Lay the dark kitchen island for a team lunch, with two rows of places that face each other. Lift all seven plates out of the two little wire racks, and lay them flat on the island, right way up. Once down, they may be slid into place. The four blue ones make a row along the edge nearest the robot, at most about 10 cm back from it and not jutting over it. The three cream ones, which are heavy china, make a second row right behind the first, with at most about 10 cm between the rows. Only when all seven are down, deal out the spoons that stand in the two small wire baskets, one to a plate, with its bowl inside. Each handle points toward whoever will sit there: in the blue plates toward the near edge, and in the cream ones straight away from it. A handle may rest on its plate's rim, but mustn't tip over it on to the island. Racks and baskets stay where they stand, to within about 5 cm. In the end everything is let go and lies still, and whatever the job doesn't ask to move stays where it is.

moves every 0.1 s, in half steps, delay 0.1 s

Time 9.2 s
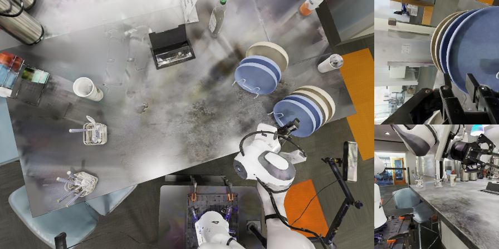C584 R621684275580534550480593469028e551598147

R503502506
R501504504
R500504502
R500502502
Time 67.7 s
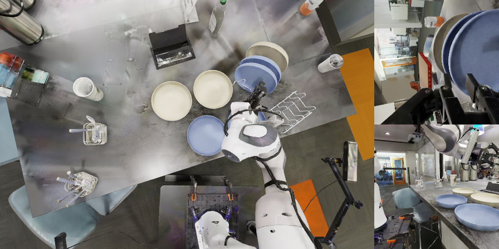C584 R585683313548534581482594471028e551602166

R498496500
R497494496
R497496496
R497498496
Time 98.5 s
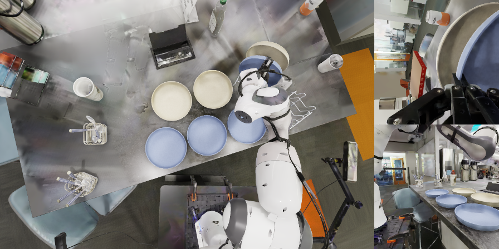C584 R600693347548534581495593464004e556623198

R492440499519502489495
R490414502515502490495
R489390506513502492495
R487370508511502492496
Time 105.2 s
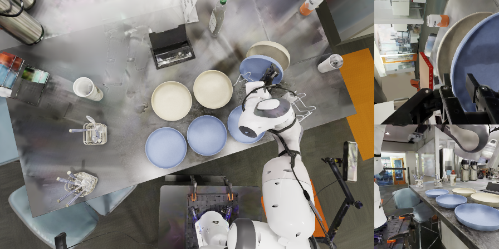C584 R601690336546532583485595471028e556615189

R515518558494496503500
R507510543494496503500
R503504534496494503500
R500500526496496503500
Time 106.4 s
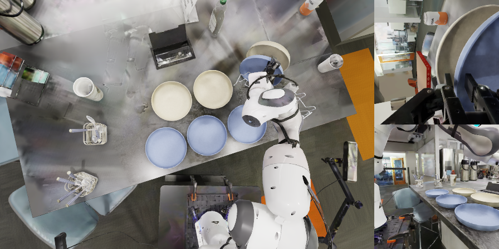C584 R604692345545535583484594469019e559622197

R500502502500500500486
R500504498500500500495
R502504498500500500495
R502504498
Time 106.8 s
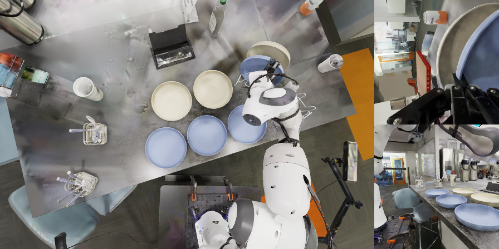C584 R604692346544535583484594469004e559623197

R502504498
R502504498
R502504498
R502504498
R502504498
R502504498
R502504498
R500504498
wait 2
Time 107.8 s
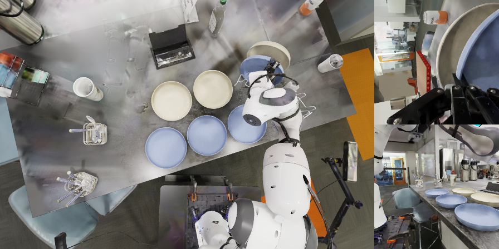C584 R604692346544535583484594469004e559623197

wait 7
R500500498502500498496
R498498498504500497496
R493492497509500495496
R491484497515502492496
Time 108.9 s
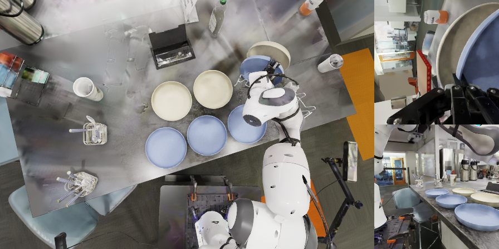C584 R604692346544534583484594470004e559623197

R490472498515502492496
R487462496515502492495
R487450494511502494495
R489438494509502495495
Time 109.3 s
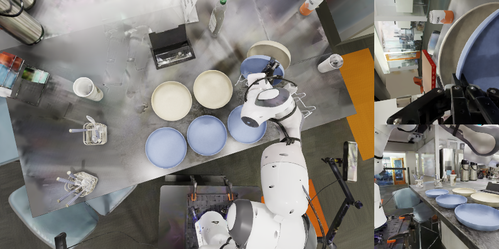C584 R604692346545529584486596474004e559623197

R489430496509502495495
R489422496509502495496
R491422495507502495496
R491424495507502495496
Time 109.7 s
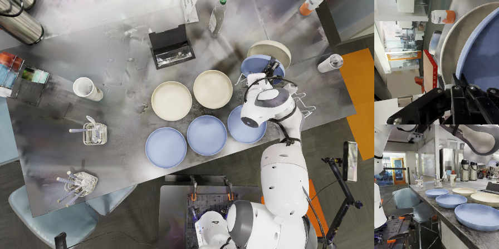C584 R604690346545528585487596475004e558622197

R491432495507502495496
R491440495506502497496
R491446495506502497496
R491446495506502497496
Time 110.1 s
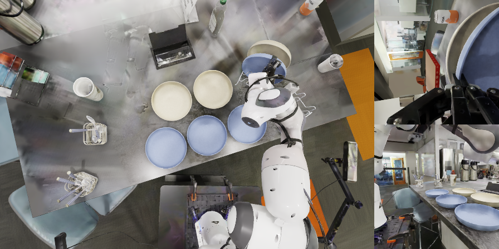C584 R604688346545528585487596476004e558621196

R491446495506502497496
R491446495506502497496
R491452495
R493466493
R497486494
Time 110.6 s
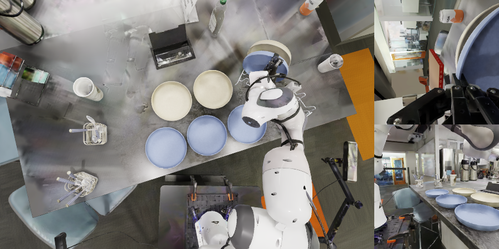C584 R603682346545525586488597478004e558620194

R499502494
R502510498
R504510501
R505506503
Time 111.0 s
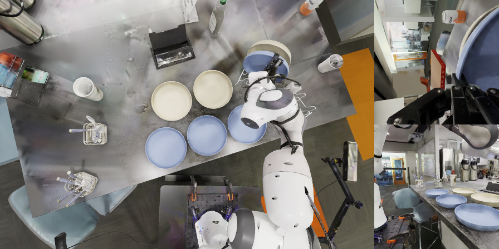C584 R602681345546525585488597478004e558618193

R503502504
R503500506
R501500506
R501500506
R501500506
R501500506
R501490506
R501482506
R501462506
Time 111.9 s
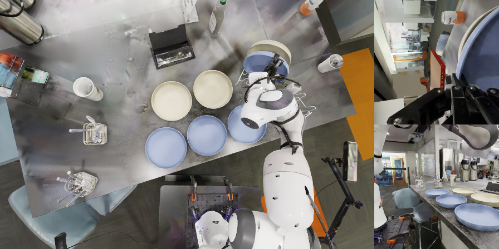C584 R603681345546525585488597478004e558618193

R499446504
R498434500
R497426496
R497416494
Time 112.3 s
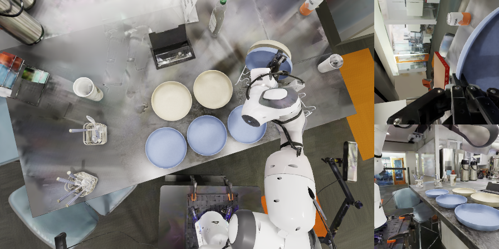C584 R603674346548523585489597480004e558618192

R497408494496496501496
R488410488492496501496
R477414483490496503496
R444438462486494504496
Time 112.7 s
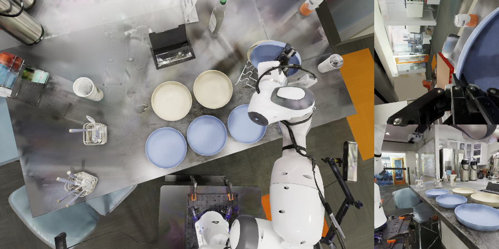C584 R604661346548525584488597478004e558615188

R416460442481496505496
R388492414477496506496
R372510392473498506496
R368526375471502506496
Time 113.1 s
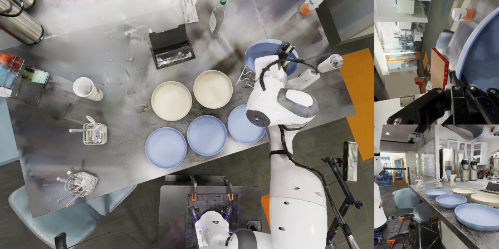C584 R592654342545533583486594470004e555610181

R364534365469504507496
R359542360467504507496
R359546356465504509496
R359552358465504509496
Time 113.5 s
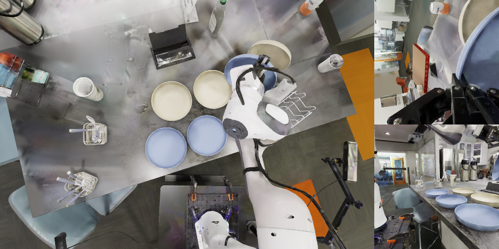C584 R571658328544546577482588457004e550603168

R359554360465502509496
R360556366465502509496
R363558369465502509496
R364558375465502509496
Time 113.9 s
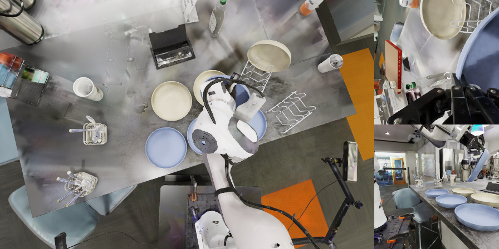C584 R548666311541562567477578442004e546600157

R365558381465502509496
R365560387463502512496
R368562391463502512496
R369564397464502514496
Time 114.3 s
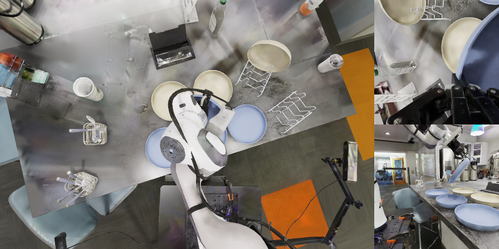C584 R525676295537576553473564428004e543599152

R368566403464502514496
R367570409462502516496
R366576417462502516496
R363578426462502518496
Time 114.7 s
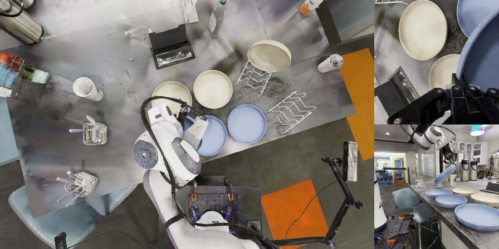C584 R503687278530588537468546417004e540599153

R360578434460502518496
R359580439461504520496
R360582442461506520496
R360586446461506522496
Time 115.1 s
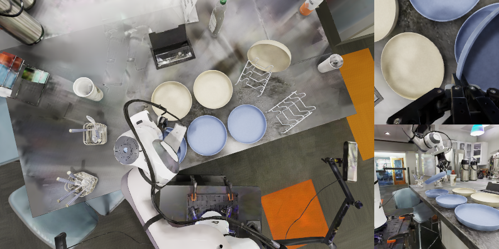C584 R482700265519596519465524410004e536601159

R361590448459508524496
R363596452460512526496
R364598456461516526496
R380598468466520527496
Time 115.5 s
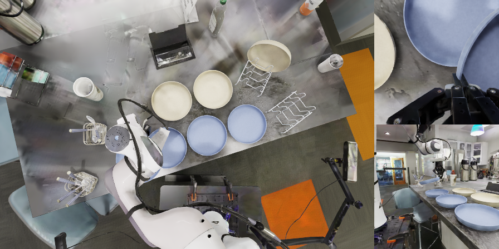C584 R461714254505600498460500408004e530605168

R389598478470524527496
R425592497481520519496
R457586509490514512496
R478574515497508505496
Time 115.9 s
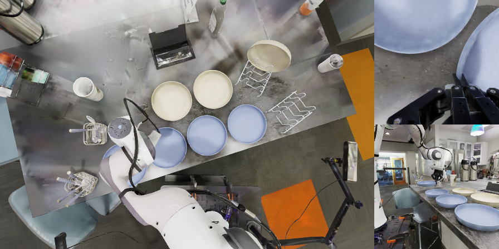C584 R447728248492598482454480414004e524611178

R488564516500506502496
R492552515
R494546515
R496536515
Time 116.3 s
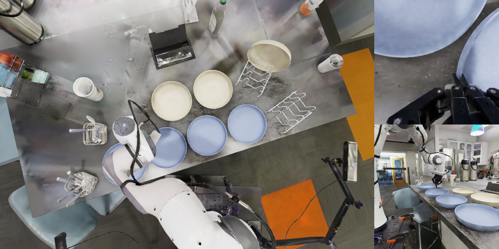C584 R445738248490598480453478415004e522615183

R498528512
R498518512
R500510512
R500506512
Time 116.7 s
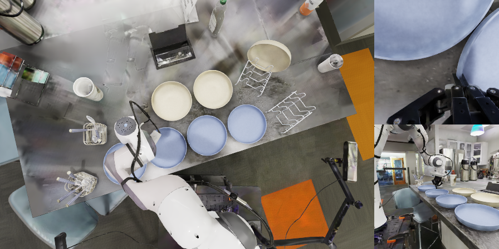C584 R445741248489597480453477415004e521617185

R500506512
R500506512
R500506512
R500506510
R501506508
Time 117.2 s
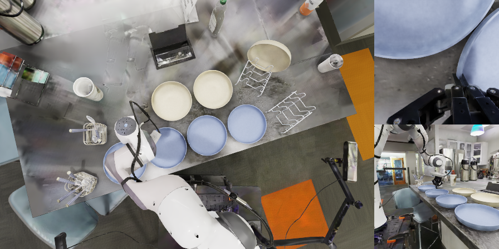C584 R445742249489598481452478415004e521617185

R501504506
R501502504
hold
hold
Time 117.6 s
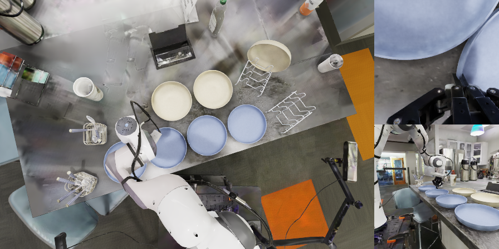C584 R445742250489598481452478415004e521617185

hold
hold
hold
hold
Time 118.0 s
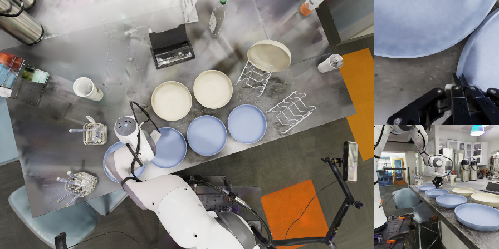C584 R445742250489598482451479415004e521617185

hold
hold
hold
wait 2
R500498498500500500524
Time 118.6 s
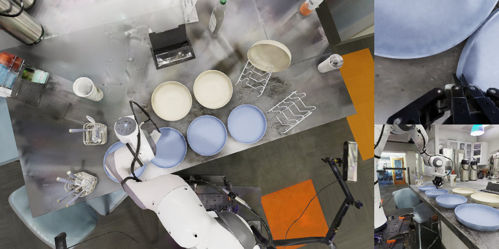C584 R445742250490598482451479415004e521617185

R500498498500500500524
R500490500500500500522
R502484502500500500512
R505456505
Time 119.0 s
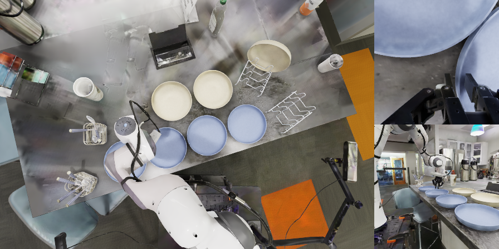C584 R445742250489598482451479415026e521617185

R511430506
R540406520507500493500
R568388534516500485500
R607386554525498480500
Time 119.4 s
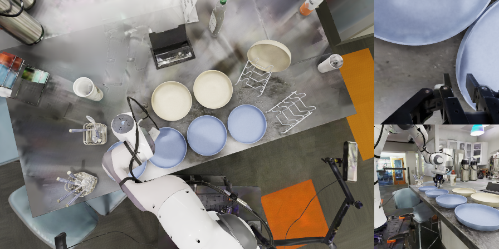C584 R445734254490598485451482415028e522615183

R635392562529498475500
R654404568533500475500
R666418564533500475500
R673428559533500475500
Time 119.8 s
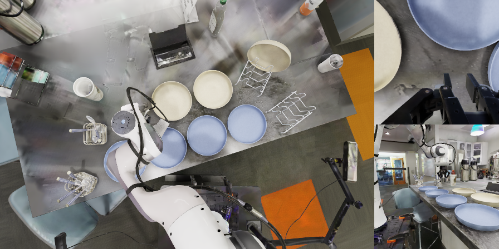C584 R462719268501600502451503413028e527610176

R673434557533500477500
R669438557535500478500
R667442558535498478500
R665446558535498480500
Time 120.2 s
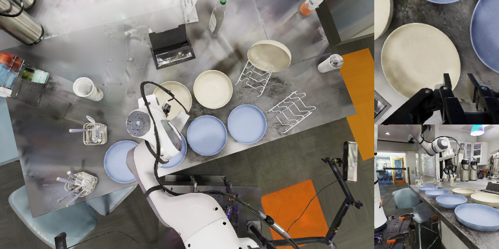C584 R487708282516597520452525416028e533605170

R662450556535498480500
R662452556536496482500
R662454554534496483500
R662456554532496485500
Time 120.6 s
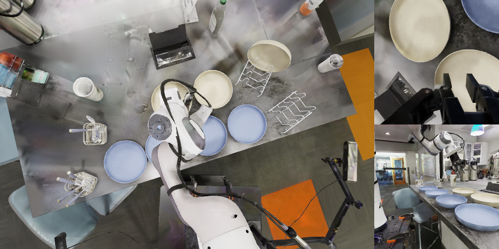C584 R512699296527588538457547423028e538603167

R660458553532496485500
R658460553532496485500
R654462553530494487500
R652466554528494488500
